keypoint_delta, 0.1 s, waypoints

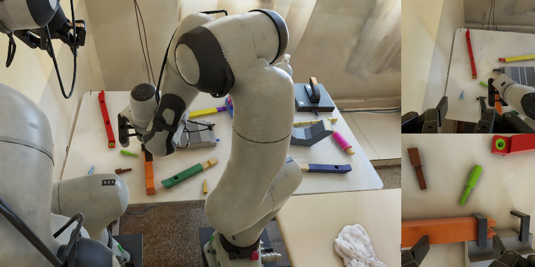R -145 870 696, -6 98 21, -20 -22 96, 87. L -299 391 597, -9 90 42, 98 0 21, 48. Camera 922, 5 74 67, 100 -7 0

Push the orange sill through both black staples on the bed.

R493516513502498496507506490 L500500499505500501496499499
